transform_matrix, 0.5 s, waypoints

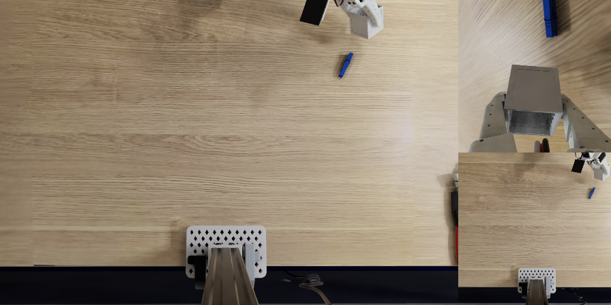R 135 218 58, 29 47 -83, -50 -66 -55, 39. Camera 492 -1 777, -16 1 -99, -3 100 1
matrix: 0.814 -0.503 0.290 0.135 -0.579 -0.665 0.473 0.218 -0.045 -0.553 -0.832 0.058; gripper: 0.039

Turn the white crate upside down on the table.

matrix: 0.861 0.372 0.347 0.136 0.132 -0.822 0.554 0.218 0.491 -0.431 -0.757 0.059; gripper: 0.000
